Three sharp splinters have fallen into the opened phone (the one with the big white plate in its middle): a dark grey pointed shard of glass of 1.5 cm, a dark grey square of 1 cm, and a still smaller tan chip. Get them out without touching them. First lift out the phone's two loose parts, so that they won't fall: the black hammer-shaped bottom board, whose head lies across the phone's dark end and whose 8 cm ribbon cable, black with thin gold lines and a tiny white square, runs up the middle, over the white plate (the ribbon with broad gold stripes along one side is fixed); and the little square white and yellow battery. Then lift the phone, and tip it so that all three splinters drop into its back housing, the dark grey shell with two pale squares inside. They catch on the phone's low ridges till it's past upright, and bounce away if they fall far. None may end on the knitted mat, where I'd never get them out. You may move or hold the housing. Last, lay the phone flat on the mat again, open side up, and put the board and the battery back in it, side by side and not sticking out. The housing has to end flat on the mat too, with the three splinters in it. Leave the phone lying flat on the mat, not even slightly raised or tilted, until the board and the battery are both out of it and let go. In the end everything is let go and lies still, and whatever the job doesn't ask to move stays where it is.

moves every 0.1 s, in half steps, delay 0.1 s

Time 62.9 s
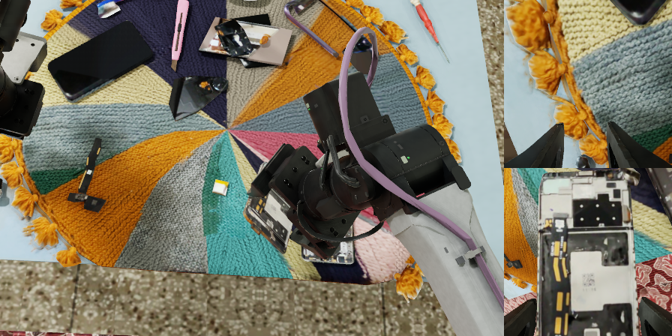C565 R531688318467594512577534446070 L449701350505598518597500477029

R450510586550496457490
R446512585550496459490
R438512580552496459490
R432512578554496461490
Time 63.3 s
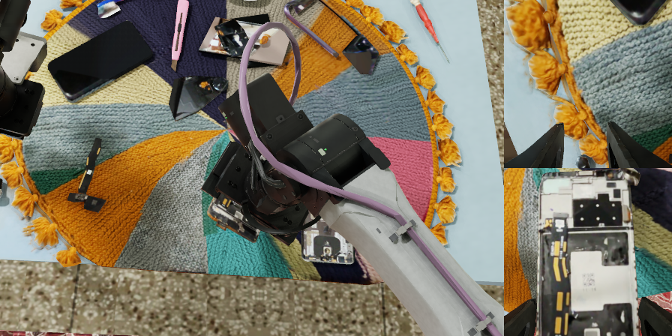C565 R522695323487597521589521459070 L449701350505598518597500477029

R427512569556496463490
R423510565556496465490
R446496559548500479490
R445496553548500481490
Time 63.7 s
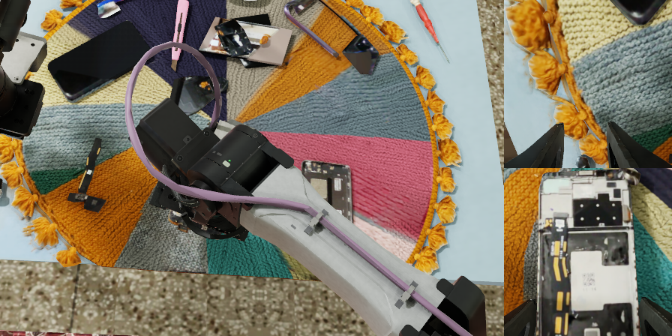C565 R510702326503595532595507471070 L449701350505598518597500477029

R441498545548498481490
R444494543546498484490
R435506528541496488490
R440508522537496490490
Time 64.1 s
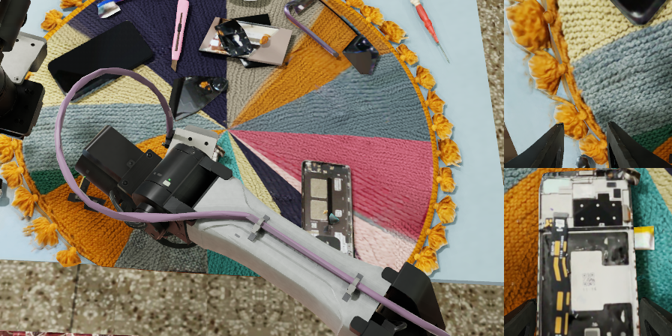C565 R503707326510591541598499478070 L449701350505598518597500477029

R461506526533500495490
R479508528528504499490
R491508527524506502490
R496512524522506502490
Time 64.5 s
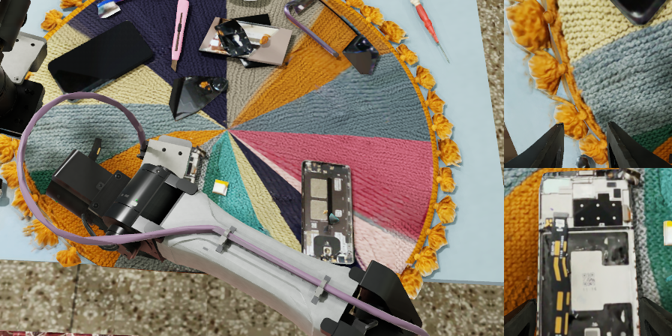C565 R499710327512587548598497480070 L449701350505598518597500477029

R496512518516506502490
R499510512512504501490
R497506508508504501490
R497504506508504501490
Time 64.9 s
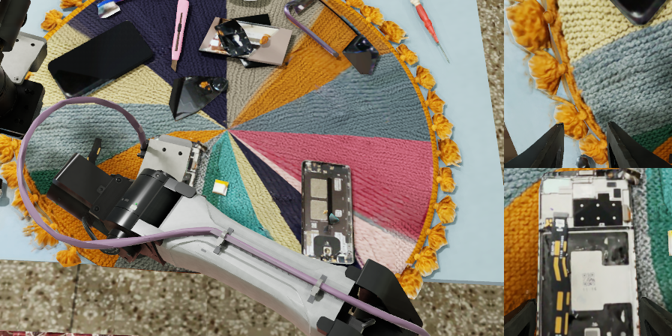C565 R499711328513585551598498480070 L449701350505598518597500477029

R497504506508504501518
R497504506508504501518
R499502508508504501514
R497500510510504501500
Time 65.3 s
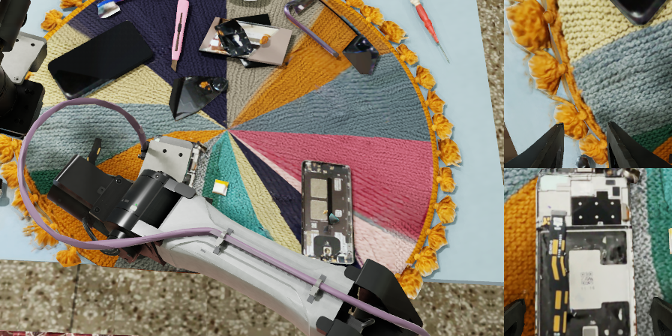C565 R499712328513586550598498479086 L449701350505598518597500477029

R497500508508502501500
R497498506508502501500
R499460506504500502500
R501422506503500506500
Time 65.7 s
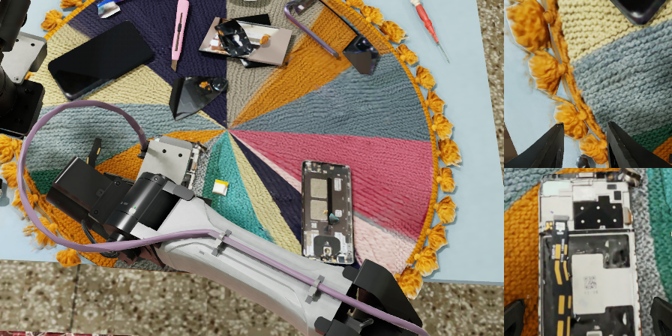C565 R499712329513584552598499478087 L449701350505598518597500477029

R522414506485494511500
R538422504471490513500
R568448506454490514476
R578462507452488514476
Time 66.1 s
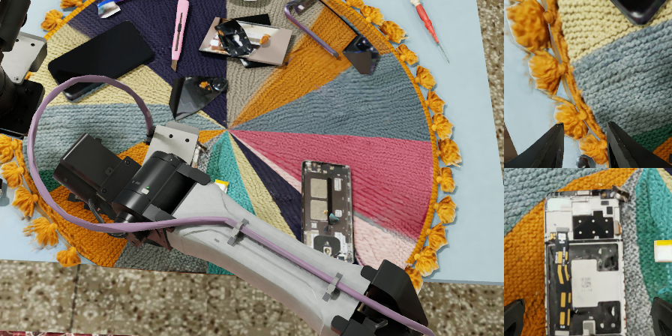C565 R504705331510590543598499478076 L449701350505598518597500477029

R554468501460488514487
R537476495471488513477
R522478496479490512477
R518482502485492511488
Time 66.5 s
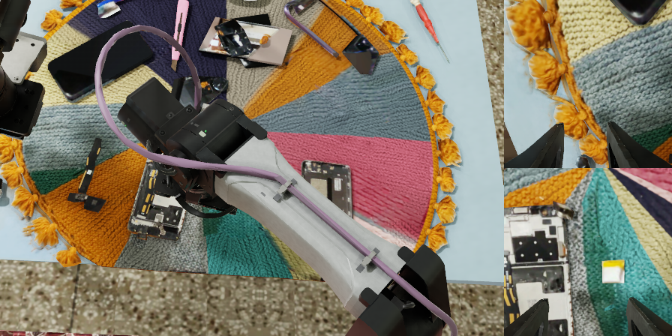C565 R513706332508597525598498478041 L449701350505598518597500477029

R519484508487496509500
R517484510491498507500
R513484509493498505500
R509486509493496505500
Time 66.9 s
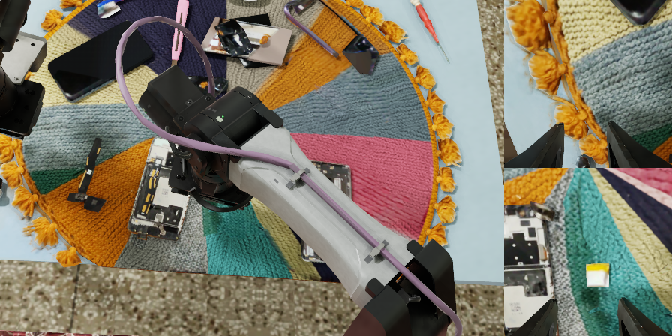C565 R517706333507598519597498478041 L449701350505598518597500477029

R509488511493496505500
R509490513493498505500
R509492511494498503500
R503490508496498504500
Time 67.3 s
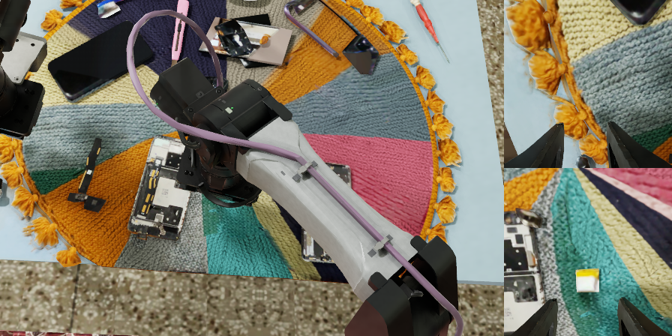C565 R519707334507599516597497477041 L449701350505598518597500477029

R499488506498496504500
R495484506499496506500
R495484508501496506500
R495484508501496506500
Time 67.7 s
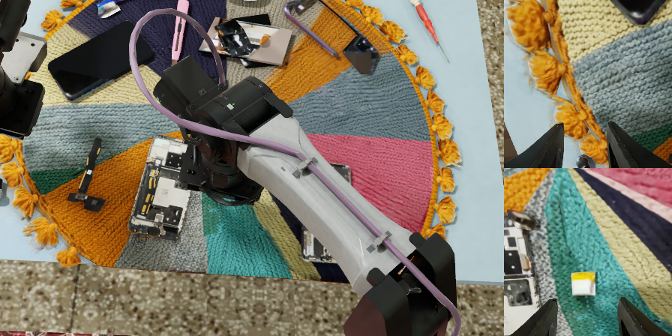C565 R520707334507599514597497477041 L449701350505598518597500477029

R495484508
R497484508
R498488504
R500494500
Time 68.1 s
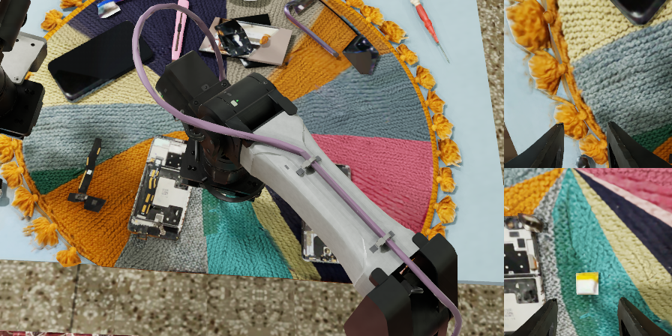C565 R519706335504599515598499478041 L449701350505598518597500477029

hold
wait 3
R500512500
R500524498500502500500
R500536498
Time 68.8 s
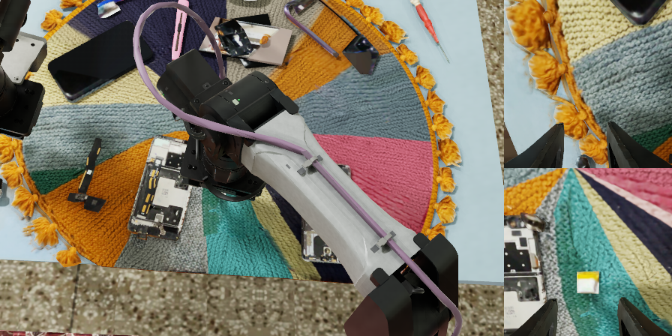C565 R519707335504599515598499479041 L449701350505598518597500477029

R500542498500504500500
R498534502
R496526504506504503500
R494516503506504503500
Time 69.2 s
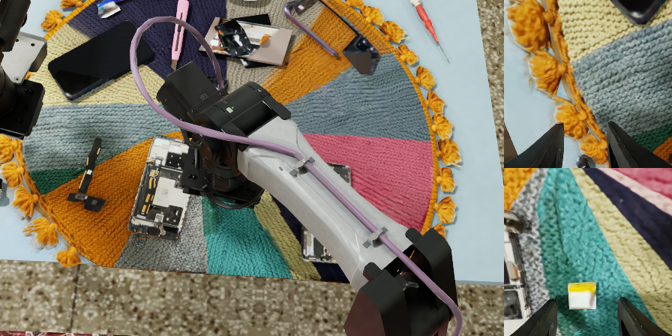C565 R520713334506599513598497479041 L449701350505598518597500477029

R496512504506504503500
R496512504
R498512502
R498512502502504502495
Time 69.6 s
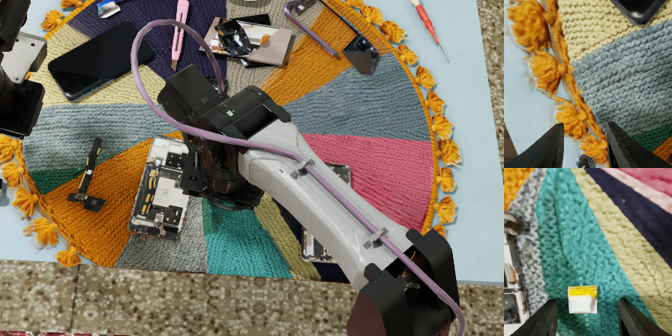C565 R520713334505599513598498479041 L449701350505598518597500477029

R498512502502504502495
R498512500502504500494
R500512500502504500494
R502510500502504498494
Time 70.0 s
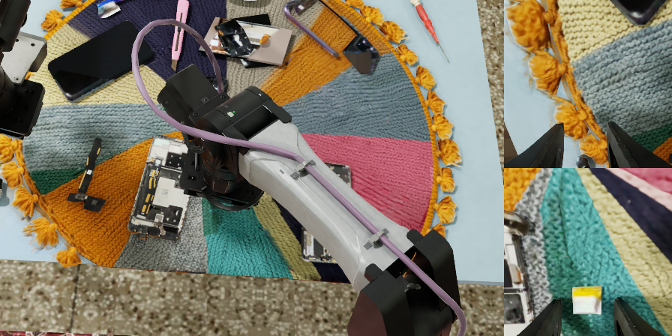C565 R519713334503599514598500478032 L449701350505598518597500477029

R502510500500502498494
R502510500500502496494
R502510498498500496494
R504510496498500496494
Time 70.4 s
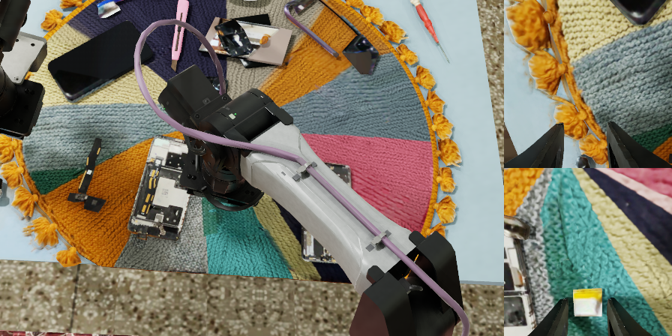C565 R519713335503599516597500477024 L449701350505598518597500477029

R504510496498500498494
R504510496496500498494
R502510496496498498494
R502510496496498498494
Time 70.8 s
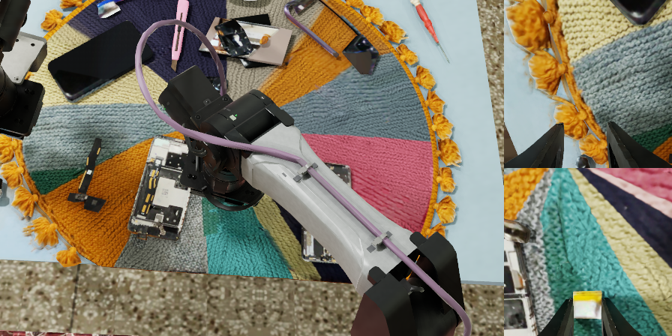C565 R519713335503599517597501477018 L449701350505598518597500477029

R500510496496498498495
R502510496496498498495
R505498492492498495507
R507488491491498493500
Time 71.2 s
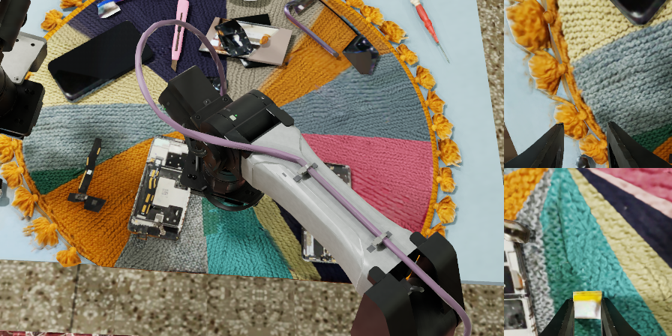C565 R519713335503599517597501477017 L449701350505598518597500477029

R503464494492498495500
R498444498498498500500
R484418500504500504500
R468396503511500509500
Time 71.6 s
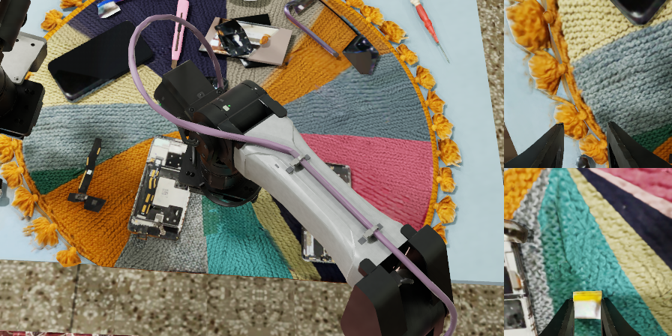C565 R519711335507599513597496477017 L449701350505598518597500477029

R450422495509500509500
R444460479504500502500
R451492471
R458498478498502498500
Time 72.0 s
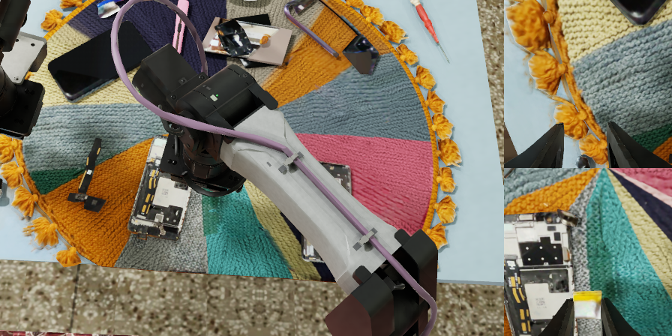C565 R511705334505599514598498479018 L449701350505598518597500477029

R473482491
R478472500508504505500
R480472500509502507500
R478478500507500507500
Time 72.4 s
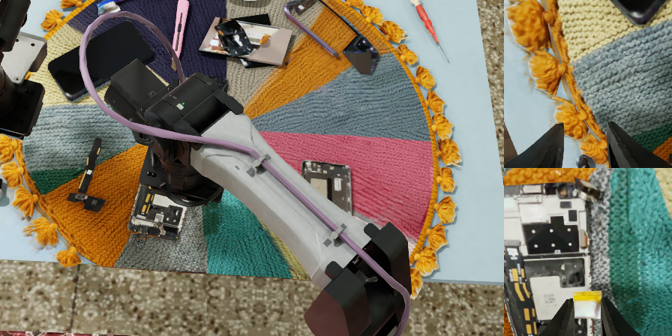C565 R508708332507599512597496478018 L449701350505598518597500477029

R478482500507498507500
R478486502507498507500
R476484504507500507500
R476486502507500507500
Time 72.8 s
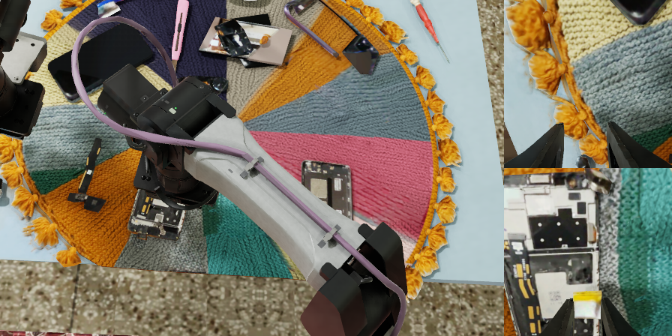C565 R506709331507599512598495479018 L449701350505598518597500477029

R478486502507500507500
R482478504509500507500
R485474507509500507500
R487474507507500507500
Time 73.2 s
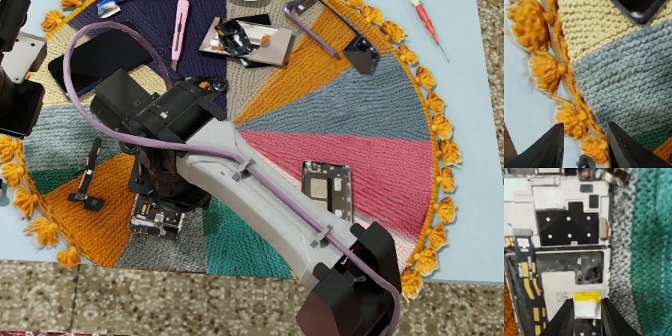C565 R504711331507599512598495479018 L449701350505598518597500477029

R489474507507500507500
R489474507507500507500
R489474507507500507500
R491476505507500507500
R496482502506500505500
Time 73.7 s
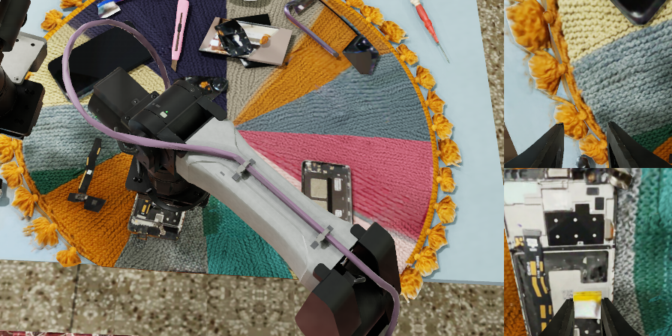C565 R503709331506599513598497479018 L449701350505598518597500477029

R498488500
R500488500
R500488500
R502488500
R502490500
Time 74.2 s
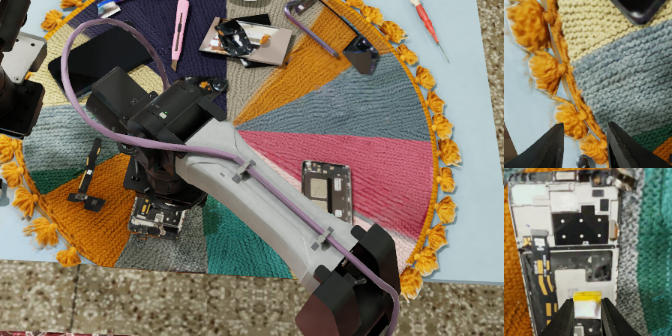C565 R503709332505599514598498479018 L449701350505598518597500477029

R502494500
hold
R502504500
R502506500
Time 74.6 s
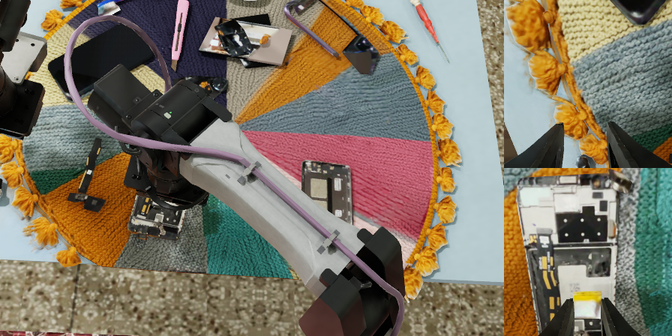C565 R503707332504599516598499479018 L449701350505598518597500477029

R502506498
R502506500
R502506498
R502504498
R502504500
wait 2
R502510500
R502518500
R502524500
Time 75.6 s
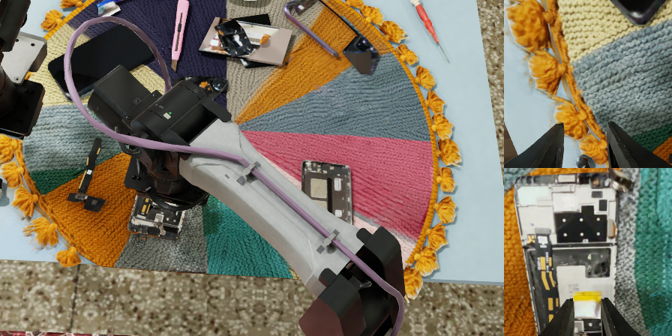C565 R503709331505599515598498479018 L449701350505598518597500477029

R500518502
R496510504
R495504506
R496502504
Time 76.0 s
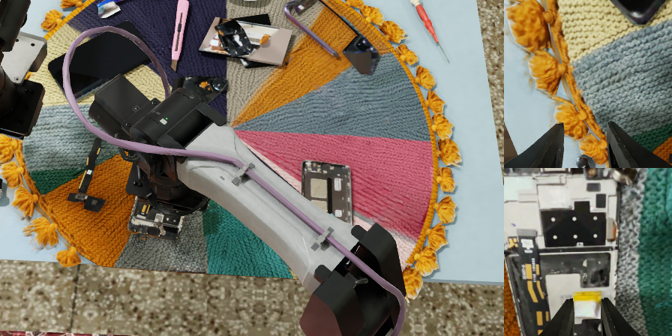C565 R504712331506599514598497479018 L449701350505598518597500477029

R498502504
R498502502500500502514
R498502502500500502508
hold
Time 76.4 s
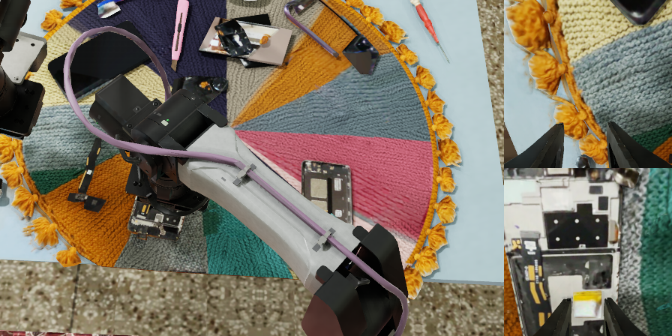C565 R503712331505599515598498479028 L449701350505598518597500477029

hold
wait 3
R498488498
R498476500498500500500
R518454498502500498505
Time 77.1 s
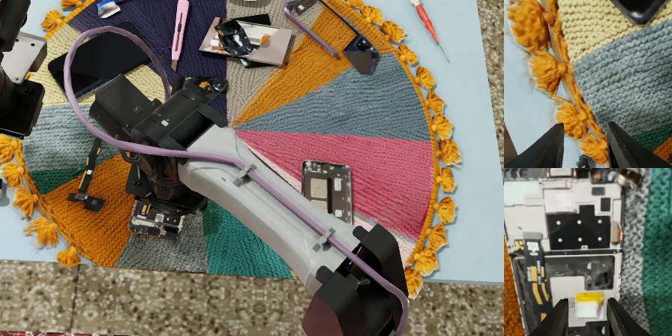C565 R503711331505599515598499479026 L449701350505598518597500477029

R538436498506498499505
R547444494506498497500
R569444495512498497512 L516504500
R587454496518496498512 L534508499502498500500
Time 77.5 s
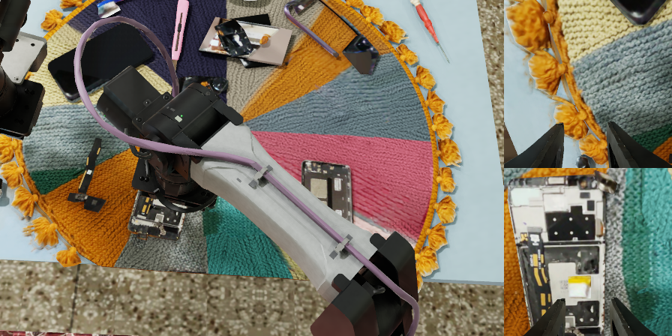C565 R507704331503598518598501479035 L449701350505598518597500477029

R576470499516496498507 L536508501
R572470505518496498513 L550508501
R567472508518496498512 L554508501502496500500
R572478503515494495506 L556508503
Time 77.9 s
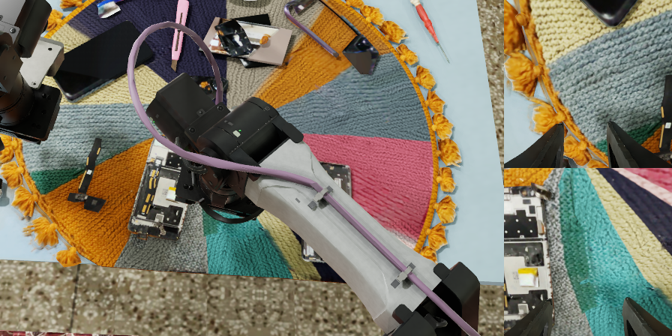C565 R520700328504597523598501480054 L457701349506598518597499476029

R580474500515496495512 L562508502504496500500
R581470498516494496512 L562508500
R577474497516494496507 L556508499504496500500
R579474496516494496513 L555512497502498502500
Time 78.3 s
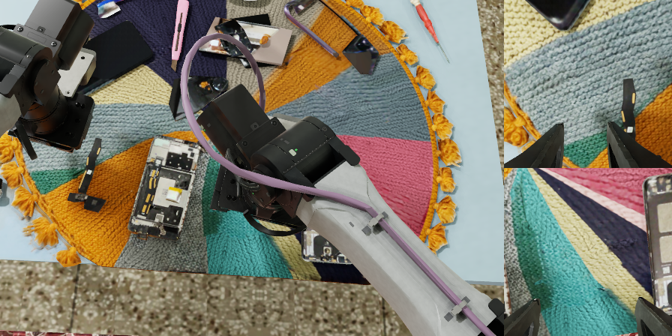C565 R534697325505596528598500480065 L467702347506598519597499475029

R574474499515494495513 L549518495500500502500
R570478499513494495506 L545520494498502502500
R548482505511494495500 L530516497
R540488504509496495512 L516510504
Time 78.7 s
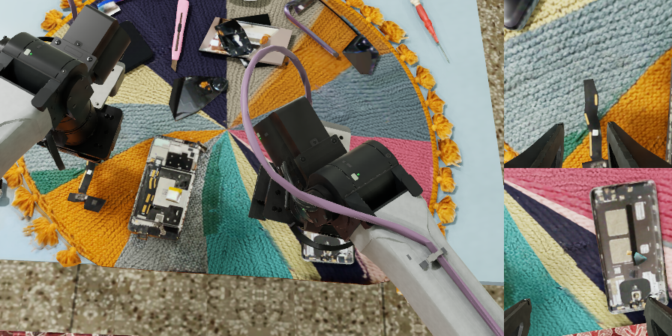C565 R545694323506594533598501481078 L475704345507598517596498472029

R534492503507496495512 L505506507
R536496501505500494507 L503504508
R532492503506500497500 L501504508
R528492505506500497500 L501504508
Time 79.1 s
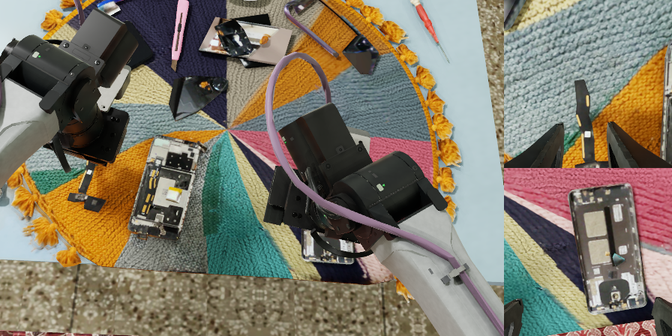C565 R550694322507594534598500481089 L475704345507598518596498473029

R524492504 L501506506
R522494504 L500504504
R520494504
R520494504504500498500
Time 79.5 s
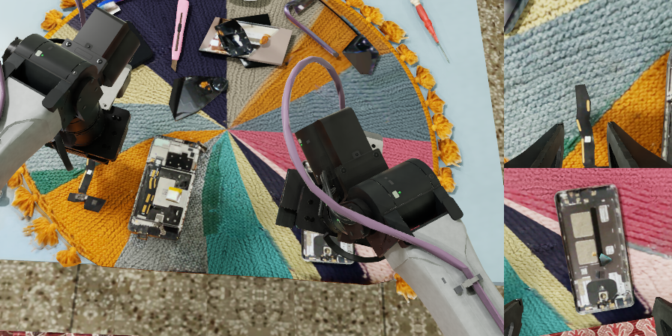C565 R554694321507594534598499480089 L475705346506598518596499473029

R516492506
R509494507
R503494508
R501496508
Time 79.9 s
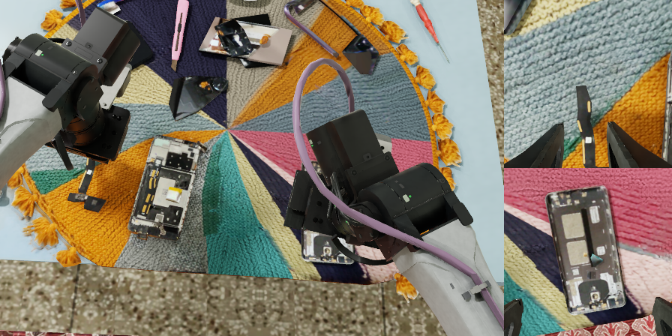C565 R555693321508593535598499480089 L475705346506598518596499473029

R501496508
R501496508
R501496508
R499496506
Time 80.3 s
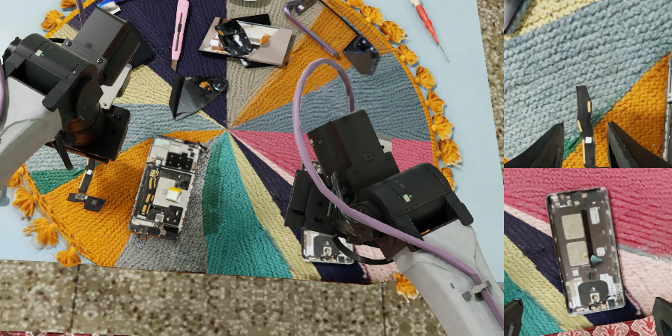C565 R556693322508593535598499480089 L475705346506598518596499473029

R500496504
R500496504
R500496502
R500496502
R500496502
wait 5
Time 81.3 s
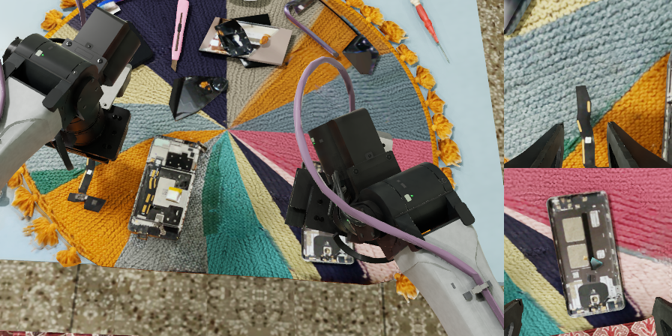C565 R556693322508593536598499481089 L475705346506598518596499473029

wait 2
L502502504506498499500
L503502508511494495500
L500528502506494499500
L495544493500496502500
L494528495
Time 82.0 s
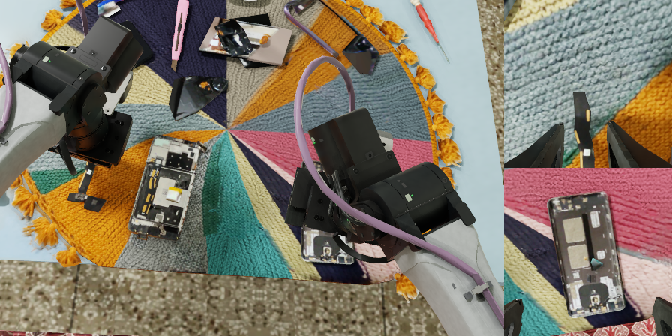C565 R556693322508593536598499481089 L475712345504599516597500475029

L498512502506498497500
L498510502
L498512502
L498512502
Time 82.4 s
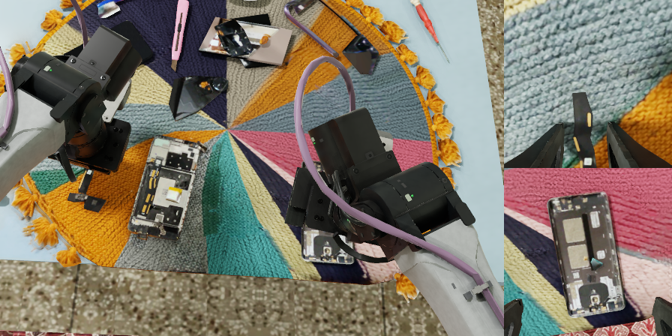C565 R556693322508593536598499481089 L475712345505598518597500475029

L498512502
L498512502500498500479
L498512502500498500479
L496512500500498502489
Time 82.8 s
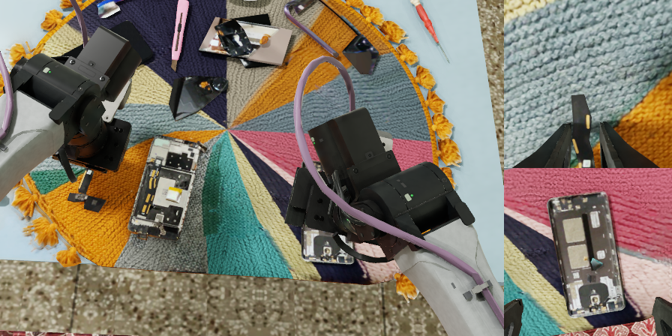C565 R556693322508593536598499481089 L475712346506598519597499475013

L494512497498498502495
L496512498498498502495
L496512498496498502495
L496512498
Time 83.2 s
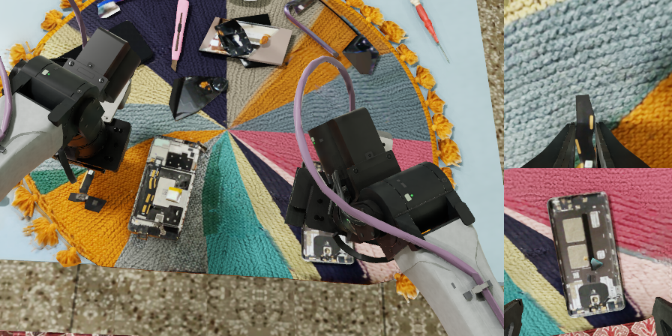C565 R556693322508593536598499481089 L475712346506598520597499475013

L496512498
L495504493493500505490
L493496489489500507490
L498464498496500504490
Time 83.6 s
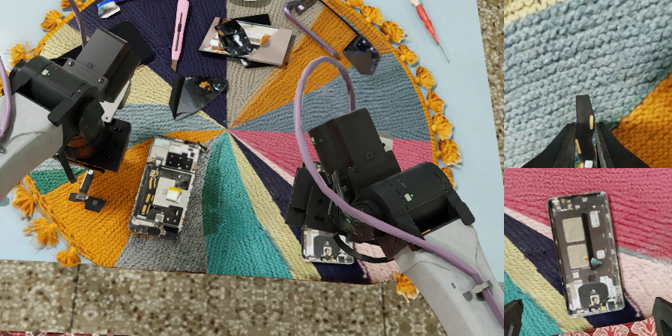C565 R556693322508593536598499481089 L475712346506598520597499475013

L505432507502500500490
L530424501506496497490
L555428491506492497490
L552458479500492500490
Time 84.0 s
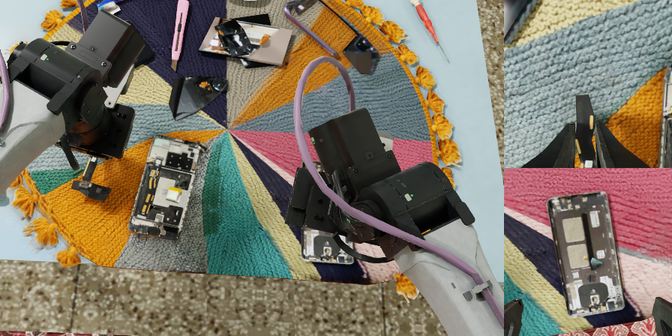C565 R556693322508593536598499481089 L479702348508597524597498477013

L559488472496494502490
L551504471494494503490
L550502477496494504490
L538494486
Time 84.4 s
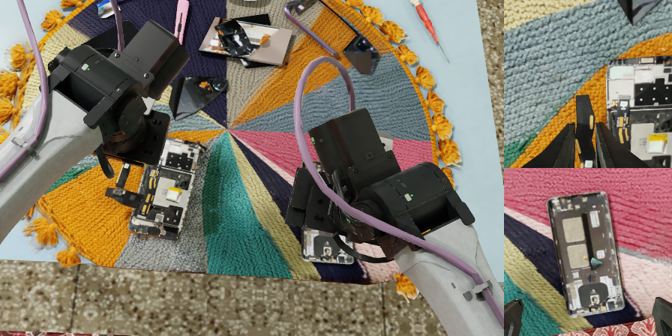C565 R556693322508593536598499481089 L490703344507597522598498478013

L530498485498498502490
L518504484496498504490
L515508487
L513508489496500504490
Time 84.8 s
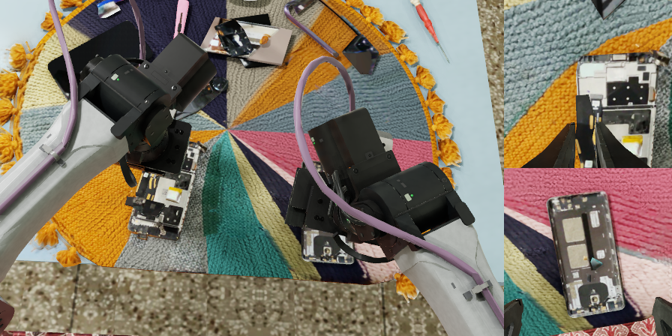C565 R556693322508593536598499481089 L495705342506598521598499479013

L515504489
L513500491
L513498491498502502490
L513500491
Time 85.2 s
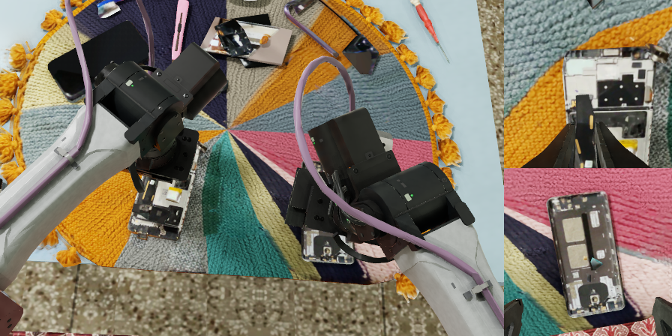C565 R556693322508593536598499481089 L497707341505598519598499478013

L511502493
L507498493
L504496496
L502496498
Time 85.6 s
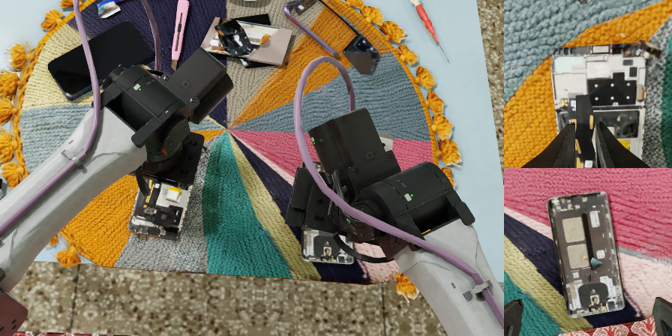C565 R556693322508593536598499481089 L498708340505598519597499478013

L500496498
L500496498
L500494498
L500494498
L500494498
L500496498
hold
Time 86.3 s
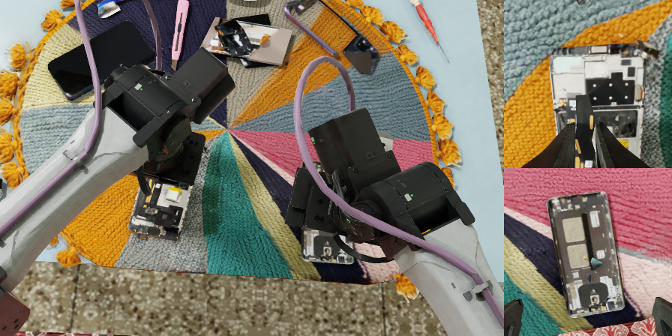C565 R556693322508593536598499481089 L498707340505598519597500478013

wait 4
L500504502
L502510504
L502516504
L502522504
